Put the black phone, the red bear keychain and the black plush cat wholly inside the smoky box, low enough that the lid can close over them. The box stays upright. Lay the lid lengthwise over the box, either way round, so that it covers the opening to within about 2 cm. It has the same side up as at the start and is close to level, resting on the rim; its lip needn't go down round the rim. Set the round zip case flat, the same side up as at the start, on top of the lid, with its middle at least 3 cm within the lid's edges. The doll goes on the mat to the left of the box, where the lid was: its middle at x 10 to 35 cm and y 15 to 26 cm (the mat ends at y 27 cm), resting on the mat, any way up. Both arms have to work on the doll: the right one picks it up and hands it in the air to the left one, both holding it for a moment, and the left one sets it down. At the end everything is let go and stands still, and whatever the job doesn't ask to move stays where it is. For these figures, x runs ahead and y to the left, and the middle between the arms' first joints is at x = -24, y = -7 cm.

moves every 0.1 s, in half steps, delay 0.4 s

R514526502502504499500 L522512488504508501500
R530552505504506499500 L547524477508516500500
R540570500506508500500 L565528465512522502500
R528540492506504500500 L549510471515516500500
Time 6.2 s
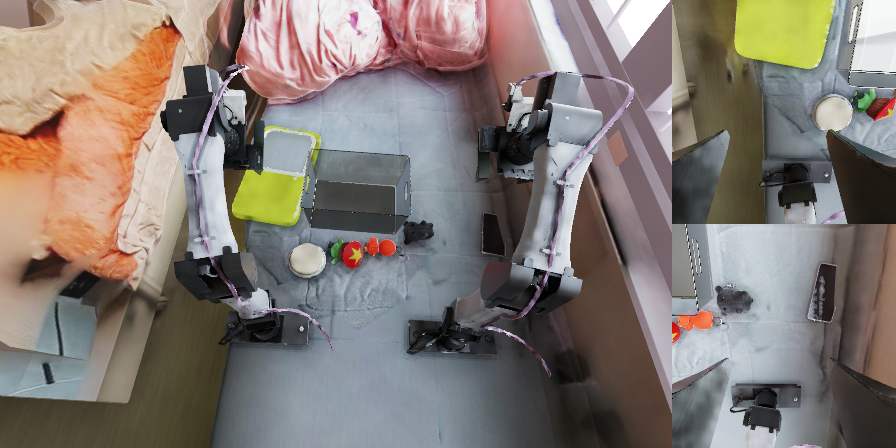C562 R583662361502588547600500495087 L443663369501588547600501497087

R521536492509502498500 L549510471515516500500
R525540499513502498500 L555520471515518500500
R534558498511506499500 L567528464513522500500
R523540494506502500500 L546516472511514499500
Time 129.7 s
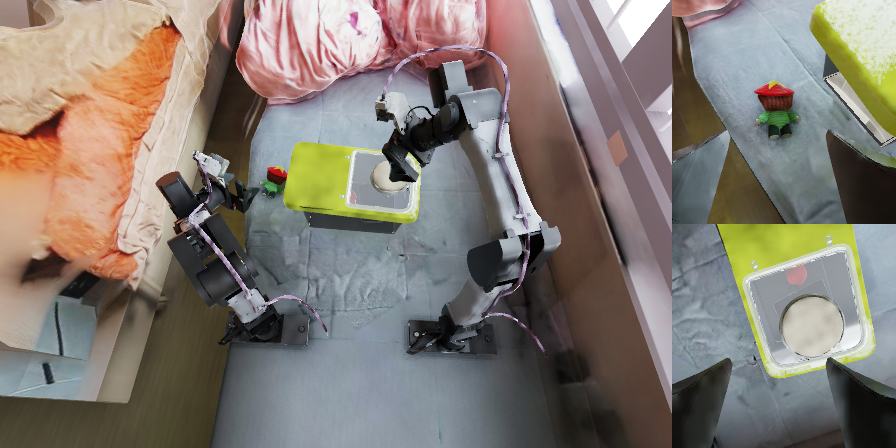C562 R529666373442577527540499591085 L435702389554518582584498446087

R499506504
hold
hold
hold
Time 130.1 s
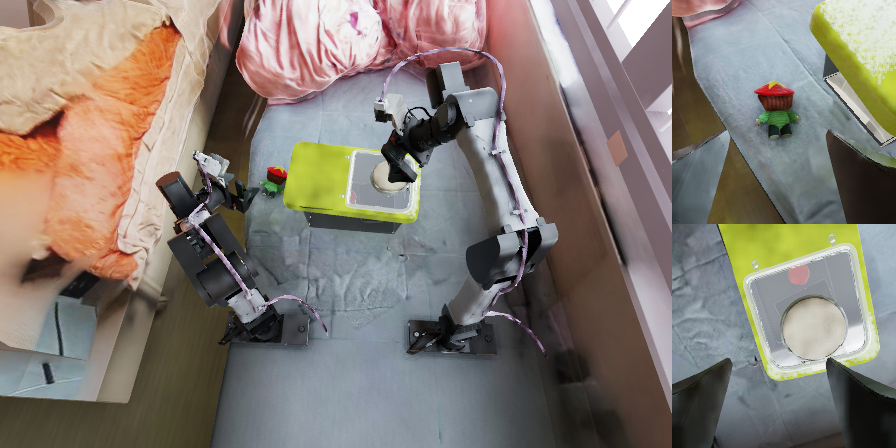C562 R529668374441577525540501592085 L435702389554518582584498446087

hold
hold
hold
hold
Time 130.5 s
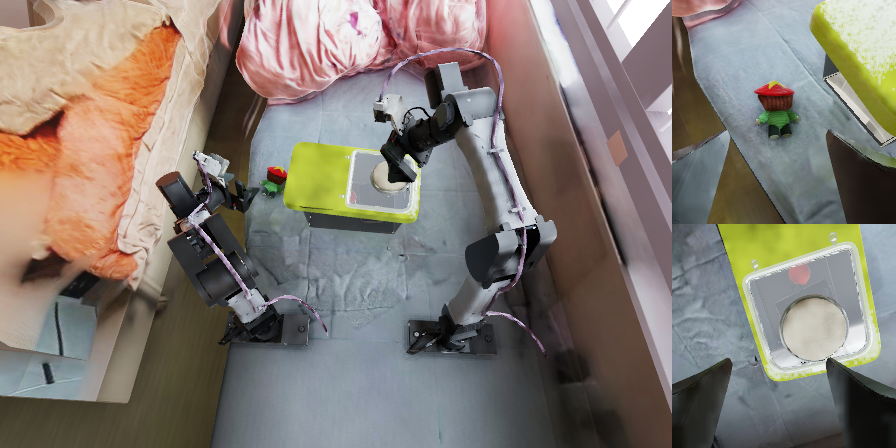C562 R529668374442577524540502592085 L435702389554518582584498446087

hold
hold
hold
hold
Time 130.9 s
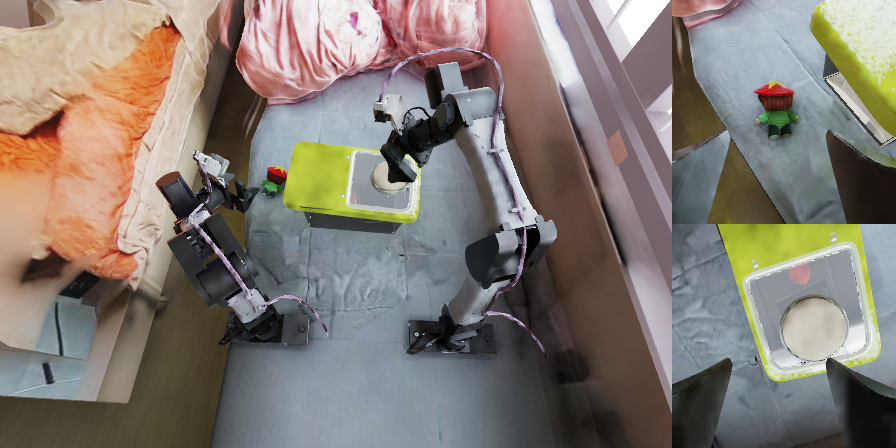C562 R529668374442577524540502592085 L435702389554518582584498446087

hold
hold
hold
hold
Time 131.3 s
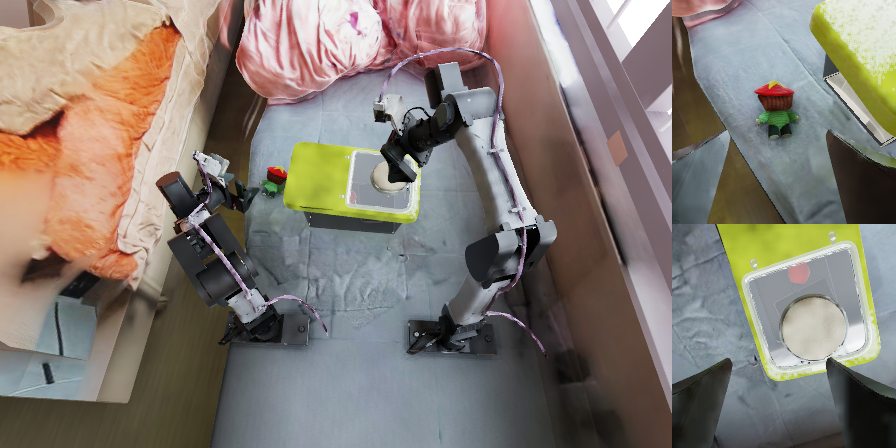C562 R529669374442578524540501592085 L435702389554518582584498446087

done
